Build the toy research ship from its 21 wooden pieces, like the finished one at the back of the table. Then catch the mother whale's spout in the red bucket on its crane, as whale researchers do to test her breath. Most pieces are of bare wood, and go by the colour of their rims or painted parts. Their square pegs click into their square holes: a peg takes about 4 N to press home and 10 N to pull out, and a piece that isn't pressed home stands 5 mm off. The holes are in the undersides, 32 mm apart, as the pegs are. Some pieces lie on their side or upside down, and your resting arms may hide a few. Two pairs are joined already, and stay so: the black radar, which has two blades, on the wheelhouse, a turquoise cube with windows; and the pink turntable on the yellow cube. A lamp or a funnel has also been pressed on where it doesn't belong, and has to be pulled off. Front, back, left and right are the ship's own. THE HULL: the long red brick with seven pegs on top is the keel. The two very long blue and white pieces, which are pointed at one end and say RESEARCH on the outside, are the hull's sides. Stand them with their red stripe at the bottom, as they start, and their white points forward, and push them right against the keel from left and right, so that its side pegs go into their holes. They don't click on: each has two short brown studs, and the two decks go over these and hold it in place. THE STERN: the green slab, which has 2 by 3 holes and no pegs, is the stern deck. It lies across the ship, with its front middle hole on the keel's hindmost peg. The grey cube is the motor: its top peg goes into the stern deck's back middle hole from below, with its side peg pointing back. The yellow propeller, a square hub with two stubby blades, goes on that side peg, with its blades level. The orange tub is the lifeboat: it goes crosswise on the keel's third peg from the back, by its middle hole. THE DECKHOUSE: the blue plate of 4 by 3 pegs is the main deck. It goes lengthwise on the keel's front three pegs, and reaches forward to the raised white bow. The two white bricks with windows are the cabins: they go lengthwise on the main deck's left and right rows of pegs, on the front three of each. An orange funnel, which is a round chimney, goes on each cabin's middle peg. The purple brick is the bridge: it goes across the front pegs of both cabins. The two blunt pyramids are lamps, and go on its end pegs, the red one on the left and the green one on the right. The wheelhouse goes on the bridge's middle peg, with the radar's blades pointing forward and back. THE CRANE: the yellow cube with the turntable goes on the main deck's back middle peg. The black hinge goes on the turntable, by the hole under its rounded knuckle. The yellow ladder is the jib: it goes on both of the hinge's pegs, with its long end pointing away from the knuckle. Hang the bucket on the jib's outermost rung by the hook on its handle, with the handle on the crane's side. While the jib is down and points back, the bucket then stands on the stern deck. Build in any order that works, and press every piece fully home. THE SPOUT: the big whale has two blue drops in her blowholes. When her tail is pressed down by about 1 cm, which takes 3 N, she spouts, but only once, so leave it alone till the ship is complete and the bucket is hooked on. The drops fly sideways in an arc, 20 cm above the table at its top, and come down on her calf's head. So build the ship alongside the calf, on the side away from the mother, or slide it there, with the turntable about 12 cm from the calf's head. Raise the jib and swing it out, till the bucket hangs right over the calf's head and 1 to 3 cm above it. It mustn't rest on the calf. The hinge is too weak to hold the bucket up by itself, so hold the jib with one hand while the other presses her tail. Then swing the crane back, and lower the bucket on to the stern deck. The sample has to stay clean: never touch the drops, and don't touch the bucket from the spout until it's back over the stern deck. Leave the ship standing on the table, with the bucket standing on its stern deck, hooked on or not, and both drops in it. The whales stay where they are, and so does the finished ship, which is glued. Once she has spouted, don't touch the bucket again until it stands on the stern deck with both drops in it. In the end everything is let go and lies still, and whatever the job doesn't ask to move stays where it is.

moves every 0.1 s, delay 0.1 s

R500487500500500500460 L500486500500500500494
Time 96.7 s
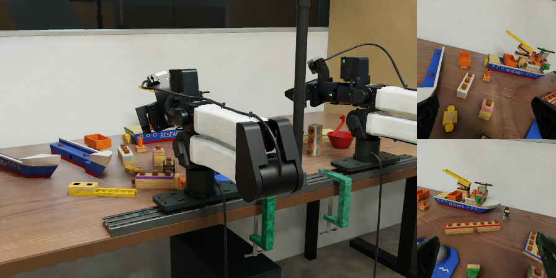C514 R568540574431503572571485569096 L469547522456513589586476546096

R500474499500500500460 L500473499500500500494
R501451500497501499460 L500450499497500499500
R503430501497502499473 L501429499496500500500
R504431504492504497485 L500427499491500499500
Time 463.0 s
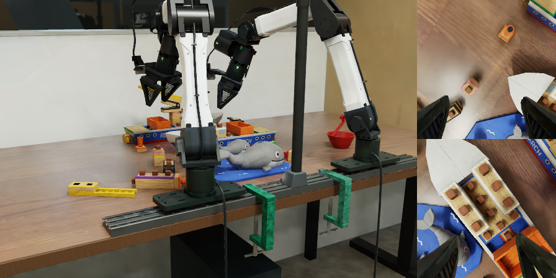C514 R509556588459591508510496599057 L462546558472595516546499589074

R471510478498491503500 L486481470504494496500
R469509477498491504500 L487484465503493495500
R464511471498489504500 L483484458503491495500
R471510475498491503500 L487483468504494496500
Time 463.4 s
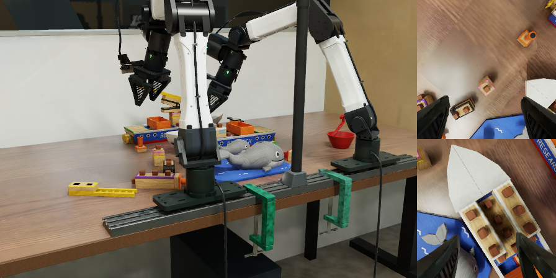C514 R502558583457590504503497600057 L457544550474596513539498592074

R472510474498491503500 L490484468505494496500
R471510473498491503500 L492486464504493496500
R467511468498490503500 L490487456504490495500
R474510473497492503500 L493486467505493497500
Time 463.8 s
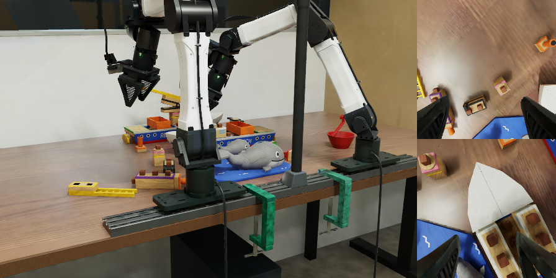C514 R493561576455589500495497600057 L452543539476596511529497596074

R476511472497492503500 L496487467505493496500
R474511471498491503500 L499490463505492495500
R470513465498490503500 L498490455504490495500
R476512470497491502500 L500489467505493497500
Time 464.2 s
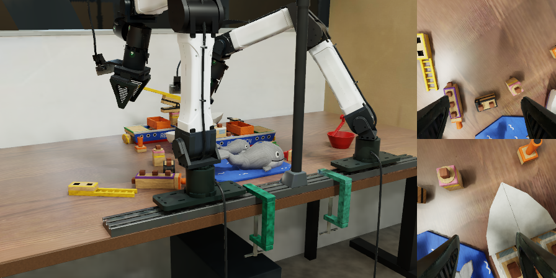C514 R486564568453588496486498599057 L449542527478597509518495598074

R478514470497492502500 L503490468505493497500
R477514470497492503500 L505493464505491496500
R476515466497491503500 L505494459505490495500
R483512472497493502500 L505492473506493497500
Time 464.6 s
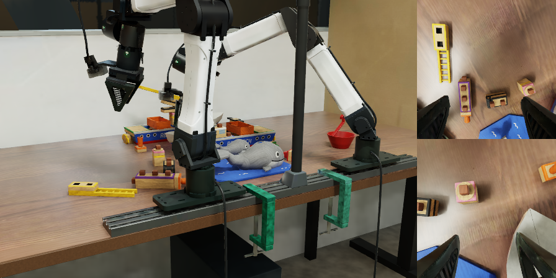C514 R479568560452587491479498598057 L448541515481598508506493600074

R485514479498495501500 L507493479506495497500
R485515486498497502500 L509495481505495497500
R485518486498497501500 L509496479504495497500
R488518485498497500500 L508494482505496498500
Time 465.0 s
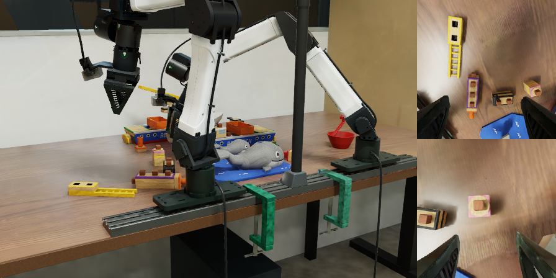C514 R474572554451587488474499597057 L449541507483598508497492600074

R491512488498498500500 L508494485505496499500
R493506491 L508495487505497499500
R495502493 L508495489504498499500
R496503494 L508495489504498498500
